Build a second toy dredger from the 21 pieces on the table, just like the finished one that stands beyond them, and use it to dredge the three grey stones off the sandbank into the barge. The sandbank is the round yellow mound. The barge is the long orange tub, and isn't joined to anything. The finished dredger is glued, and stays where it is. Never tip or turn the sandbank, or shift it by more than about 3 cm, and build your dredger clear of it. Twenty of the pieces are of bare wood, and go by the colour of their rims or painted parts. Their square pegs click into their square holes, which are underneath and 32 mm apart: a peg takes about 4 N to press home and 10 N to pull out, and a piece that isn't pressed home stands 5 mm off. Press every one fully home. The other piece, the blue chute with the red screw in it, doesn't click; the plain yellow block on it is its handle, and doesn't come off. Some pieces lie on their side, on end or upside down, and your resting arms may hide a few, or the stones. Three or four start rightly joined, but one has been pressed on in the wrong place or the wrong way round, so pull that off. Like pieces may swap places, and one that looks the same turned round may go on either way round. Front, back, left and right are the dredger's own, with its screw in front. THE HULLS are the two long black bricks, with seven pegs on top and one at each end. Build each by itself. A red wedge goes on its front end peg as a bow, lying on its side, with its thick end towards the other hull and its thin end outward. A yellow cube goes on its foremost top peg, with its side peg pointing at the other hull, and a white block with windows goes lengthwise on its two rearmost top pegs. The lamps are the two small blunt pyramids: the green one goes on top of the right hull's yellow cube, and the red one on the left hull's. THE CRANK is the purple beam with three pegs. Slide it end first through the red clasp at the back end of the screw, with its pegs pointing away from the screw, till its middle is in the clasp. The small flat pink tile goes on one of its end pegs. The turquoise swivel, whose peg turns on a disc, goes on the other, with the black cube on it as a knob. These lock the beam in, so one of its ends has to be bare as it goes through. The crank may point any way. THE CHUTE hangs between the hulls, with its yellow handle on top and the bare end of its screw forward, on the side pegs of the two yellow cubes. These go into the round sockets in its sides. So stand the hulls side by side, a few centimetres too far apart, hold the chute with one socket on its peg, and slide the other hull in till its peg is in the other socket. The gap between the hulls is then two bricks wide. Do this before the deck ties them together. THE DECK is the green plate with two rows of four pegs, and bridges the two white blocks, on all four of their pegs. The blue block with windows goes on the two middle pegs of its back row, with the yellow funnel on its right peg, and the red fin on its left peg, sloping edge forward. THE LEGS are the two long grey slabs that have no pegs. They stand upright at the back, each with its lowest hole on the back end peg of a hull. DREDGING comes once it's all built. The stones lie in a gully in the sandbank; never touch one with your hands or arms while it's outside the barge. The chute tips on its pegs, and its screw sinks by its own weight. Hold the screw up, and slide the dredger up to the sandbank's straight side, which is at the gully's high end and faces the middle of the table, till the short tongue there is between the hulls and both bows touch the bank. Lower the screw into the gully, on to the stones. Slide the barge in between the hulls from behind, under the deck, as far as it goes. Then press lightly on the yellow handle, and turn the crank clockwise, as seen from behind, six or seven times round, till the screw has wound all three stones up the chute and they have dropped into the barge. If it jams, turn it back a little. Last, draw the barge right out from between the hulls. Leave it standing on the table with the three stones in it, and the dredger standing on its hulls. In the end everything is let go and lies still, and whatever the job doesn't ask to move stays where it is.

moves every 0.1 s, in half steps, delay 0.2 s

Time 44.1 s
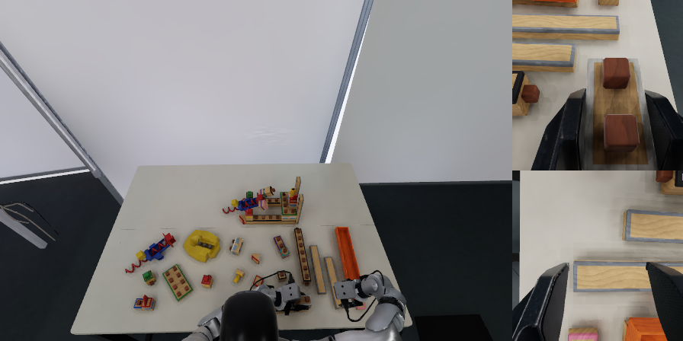C547 R568732317456589507490487599048e573670280 L544738314589546504505499400031e464724292

L486516486496500507490
L486520494496500507490
L490522504496500507490
L480552506492496514490
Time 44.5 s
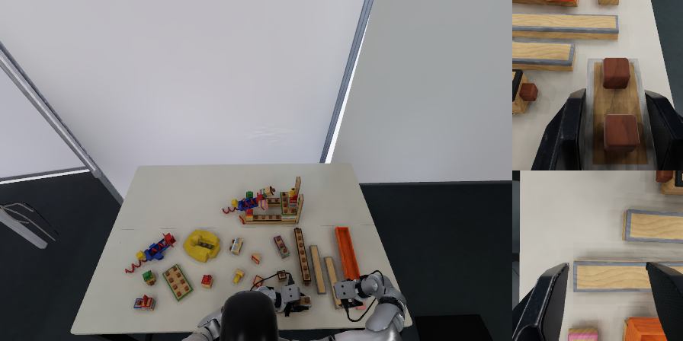C547 R568732317456589507490487599048e573670280 L544738314589546505506500400031e463724291

L468580507487492524490
L465584505487492527490
L451608505481490540490
L436630505472486551490
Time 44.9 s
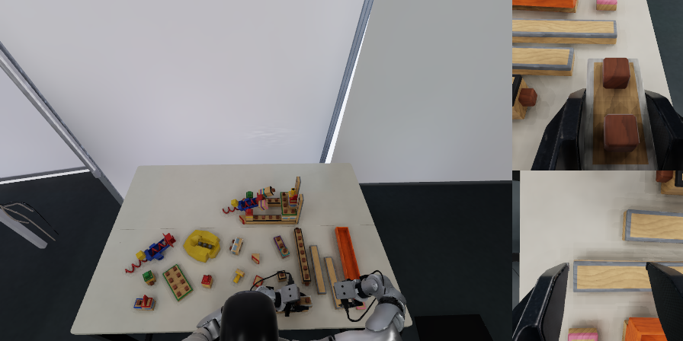C547 R568732317456589507490487599048e573670280 L545738314590543504505500400032e463725291

L436626505479486550490
L500500500500500500490
L500500500500500500490
L494506511
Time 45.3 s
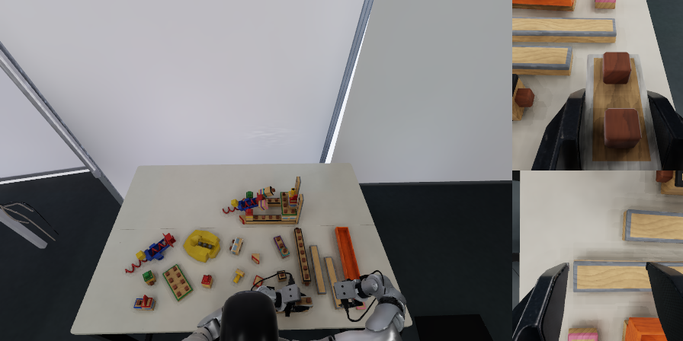C547 R568732317456589507490487599048e573670280 L546738313590543503503499400031e463724291

L504494501
L504492501
L503494500
L503494500
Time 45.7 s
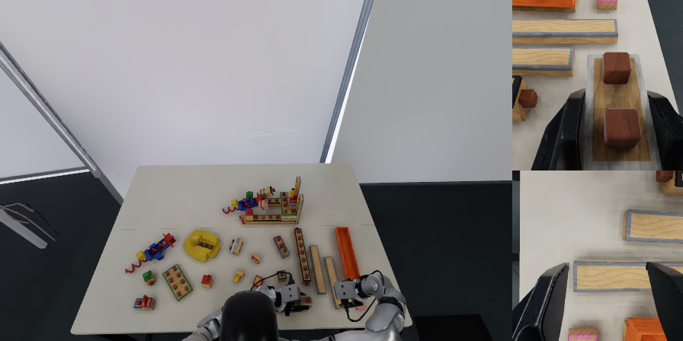C547 R568732317456589507490487599048e573670280 L545739314590543504504501400031e463724292

L500486500500500503490
L494478500499498507490
L490474499494498509490
L491472497493498507490
L494482497496498504490
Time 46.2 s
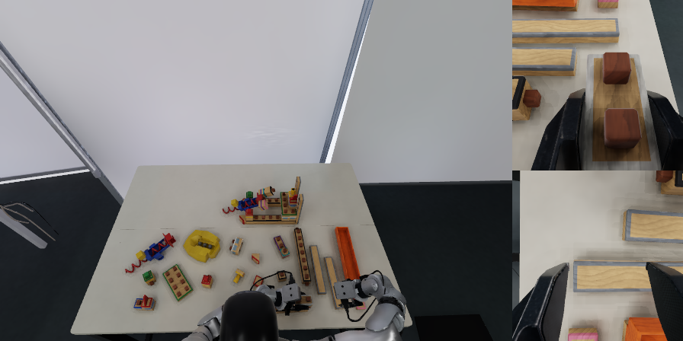C547 R568732317456589507490487599048e573670280 L545737314589546504504502400031e464724293

L499490499
L500494500
L500496500
L501494499
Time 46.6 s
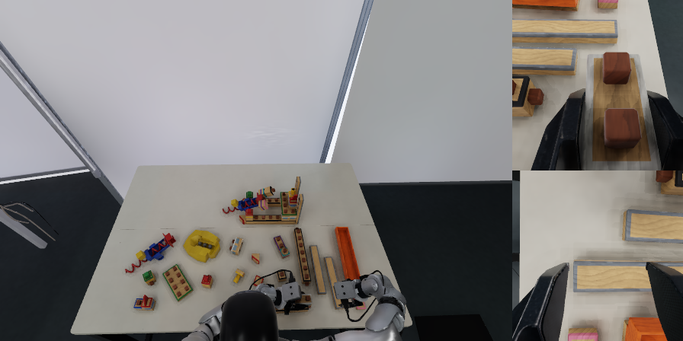C547 R568732317456589507490487599048e573670280 L544735314587549504505500400031e464723294

L501494499
hold
hold
hold
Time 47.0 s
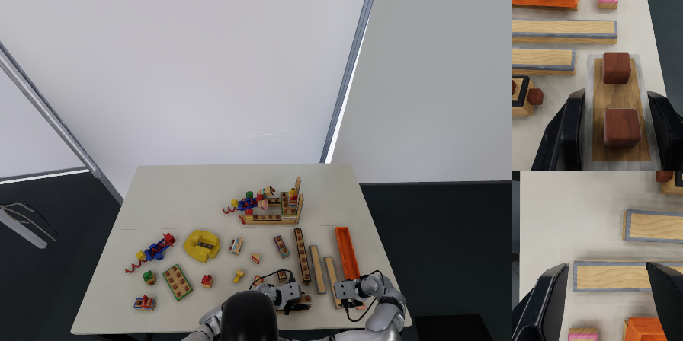C547 R568732317456589507490487599048e573670280 L544735314587549504505500400031e464723294

hold
L487500487496502496490
L477498475496504493490
L474496469494504492490
L480494472497506492490
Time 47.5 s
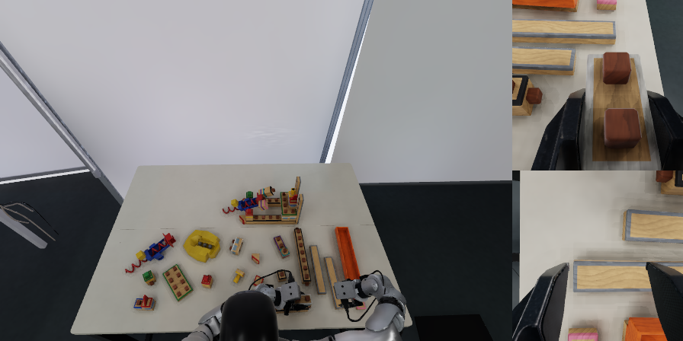C547 R568732317456589507490487599048e573670280 L542735313588548504505498400031e463723293

L489498480497504494490
L489504486
L490510487500500500490
L489514486
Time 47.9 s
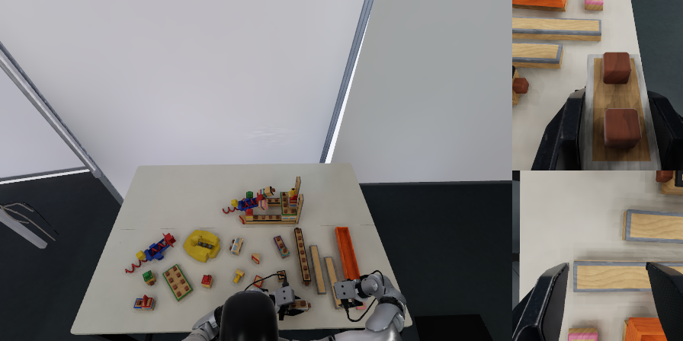C547 R568732317456589507490487599048e573670280 L539734309590544501503496400031e459725290

L491514486501498501490
L490516487
L489516489503496503490
L491512494
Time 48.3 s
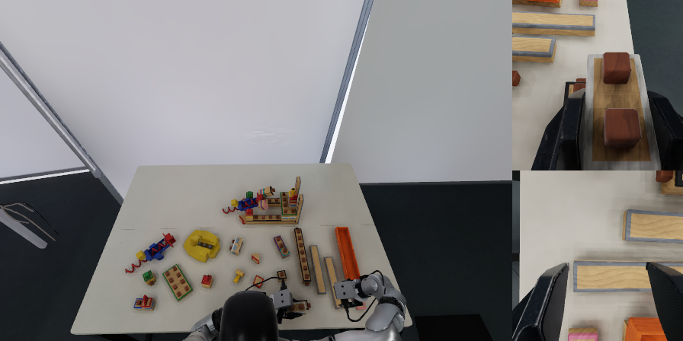C547 R568732317456589507490487599048e573670280 L538735307590544501504496400031e457726288

L496508496
L497508497
L497508497
L497508497
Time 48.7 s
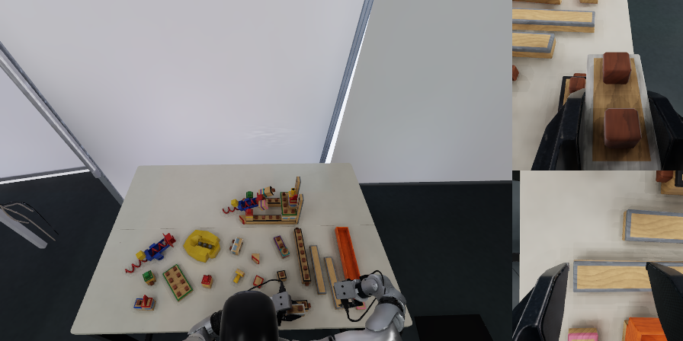C547 R568732317456589507490487599048e573670280 L537736306590544503505497400031e456727287

L497508497
L497506497
L499504499
hold
hold
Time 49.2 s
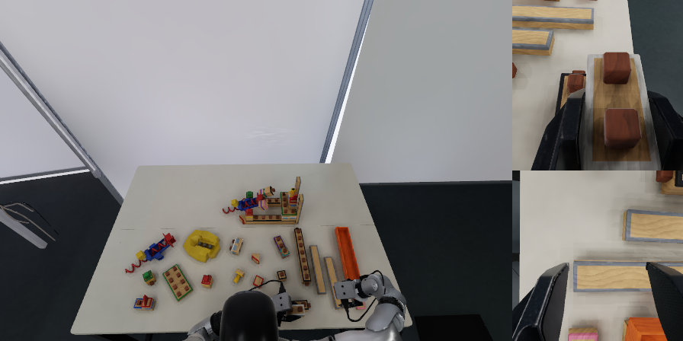C547 R568732317456589507490487599048e573670280 L537736306589545503505497400031e456727287

hold
L509502511
L517502520
L526502531
L529498534
L527498535500500500490
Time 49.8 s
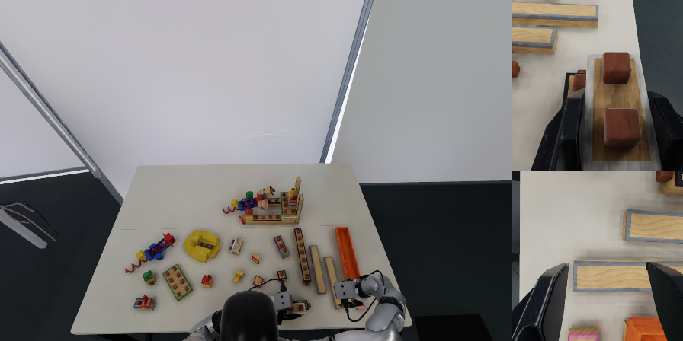C547 R568732317456589507490487599048e573670280 L538738308589546503505497400031e458726288

L524498532
L516504521
L507512513
L503514506
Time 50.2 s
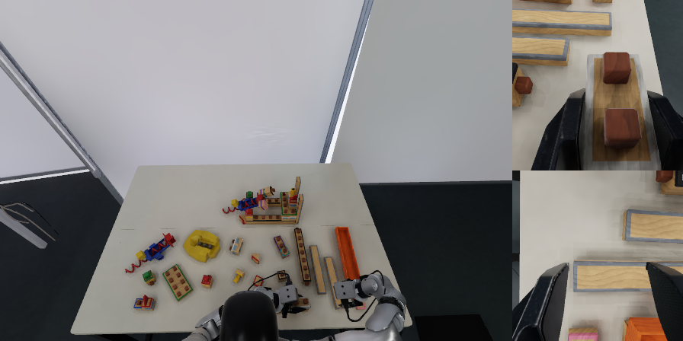C547 R568732317456589507490487599048e573670280 L542738312589546503505497400031e462725291

L501516501500500500490
L496516501
L490516504497500506490
L492516506497498509490
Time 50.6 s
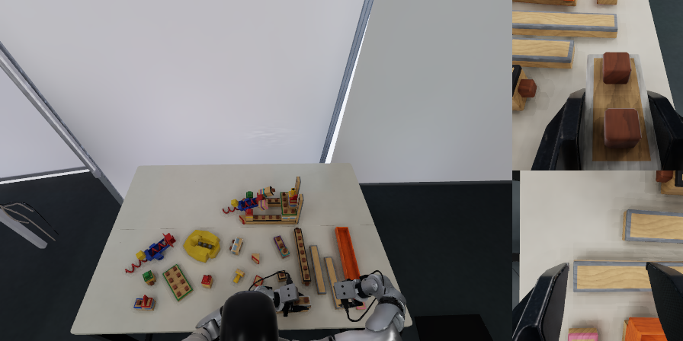C547 R568732317456589507490487599048e573670280 L543739314590544504505498400031e462725291

L496516507496498507490
L497516506496498507490
L500516503497498506490
L499516499497498506490
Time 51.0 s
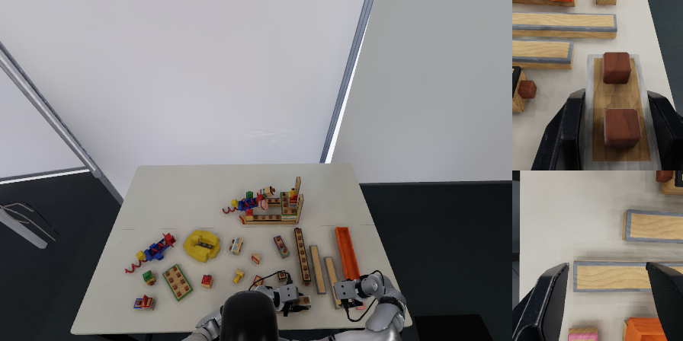C547 R568732317456589507490487599048e573670280 L544739314590544503504498400031e462725291

L497516494497498506490
L493516493496498507490
L489516492496498507490
L486516494496500507490
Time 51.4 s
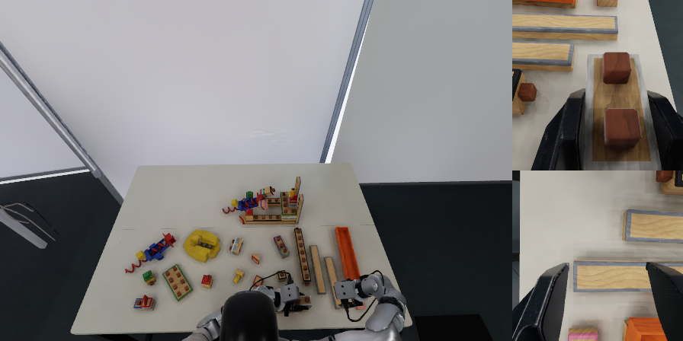C547 R568732317456589507490487599048e573670280 L544739314590544504505499400031e463725291

L483516497497500506490
L484516504497500506490
L487516510496498507490
L494516511496498507490
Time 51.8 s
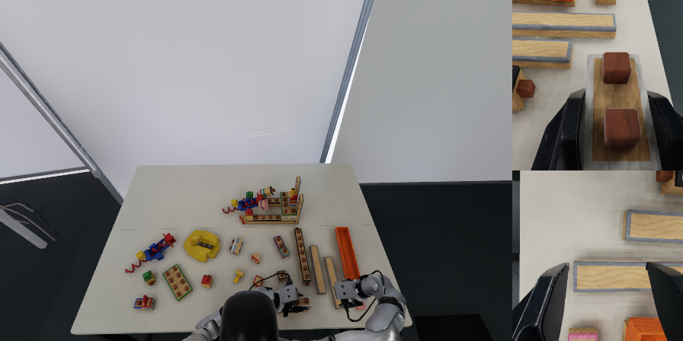C547 R568732317456589507490487599048e573670280 L543739313590544504505499400031e462725291

L504506513
L507506510
L510506504
L506506497
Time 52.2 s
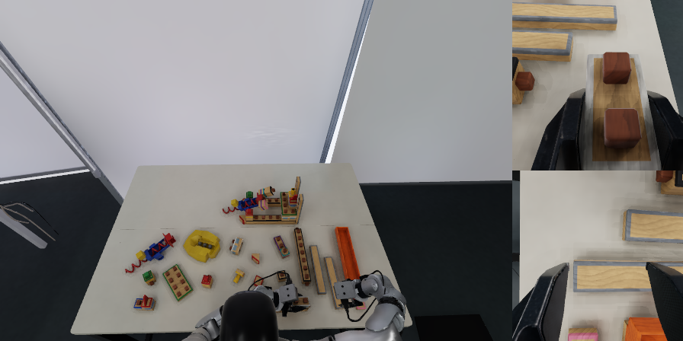C547 R568732317456589507490487599048e573670280 L543741314589546503504497400031e462725291

L503506491
L496504487
L490504485
L491508494
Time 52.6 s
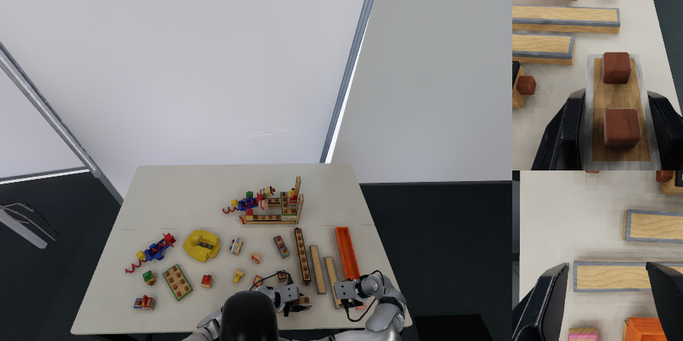C547 R568732317456589507490487599048e573670280 L544741314589546505506498400031e463725291

L494514506
L486542509493498510490
L473568507490496518490
L469576506490494524490
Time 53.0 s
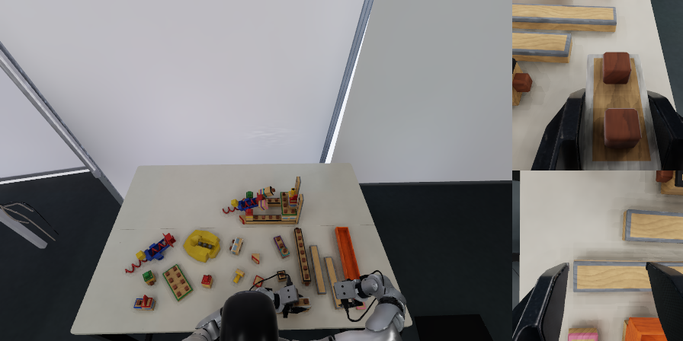C547 R568732317456589507490487599048e573670280 L543741313589545504505498400031e462725290

L458594506483490534490
L445614508476488544490
L446612506476486544490
L500500500500500500490
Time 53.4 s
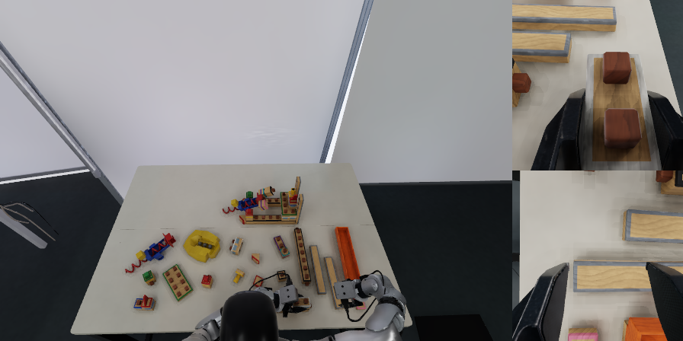C547 R568732317456589507490487599048e573670280 L543742313590544503504498400032e462725290

L500500500500500500490
L496500499
hold
L496506501
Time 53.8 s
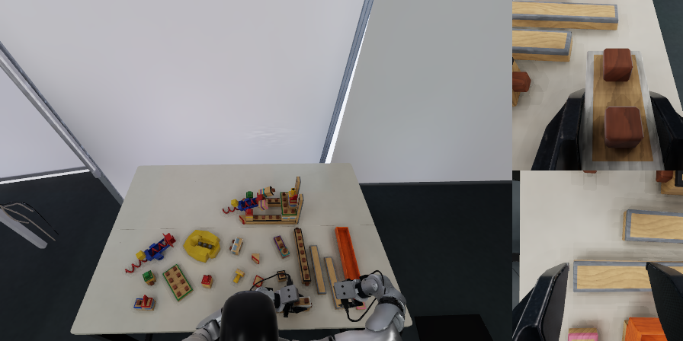C547 R568732317456589507490487599048e573670280 L544743314589545503505497400031e463725290

L496506501
L496506501
L496506501497500503517
L496506501497500503517
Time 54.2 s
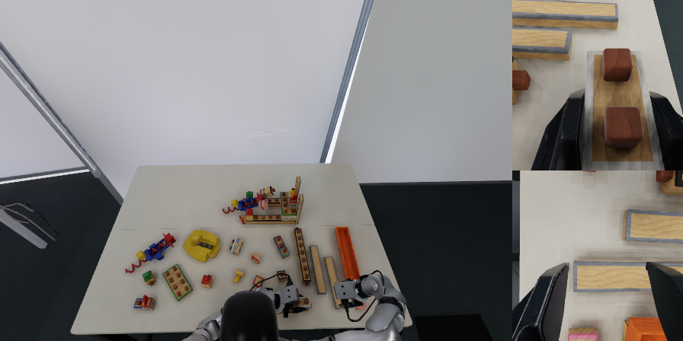C547 R568732317456589507490487599048e573670280 L544743314589545504505497400031e463725290

L499502501499500501512
L501496501
L501496501
L501494501
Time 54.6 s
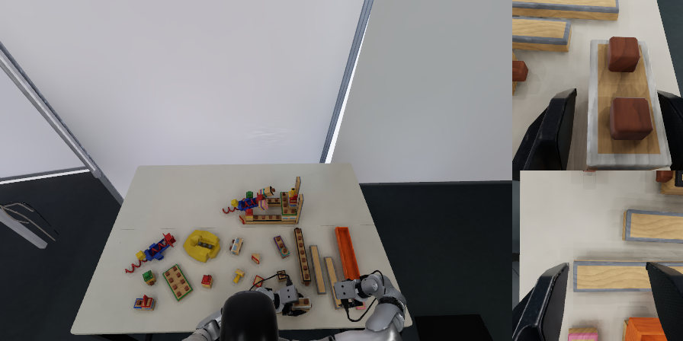C547 R568732317456589507490487599048e573670280 L543744313588548503505496400047e462725290

L501496501
L490490499
L480486497
L476482496
L486488494
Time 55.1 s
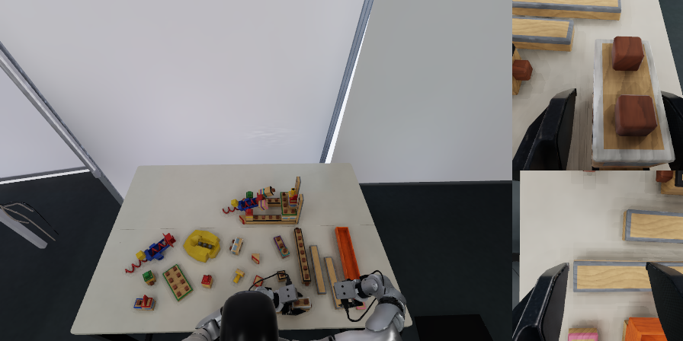C547 R568732317456589507490487599048e573670280 L542743314588548503506497400047e462725291

L486492494
L486492494
L484492496
L484492496
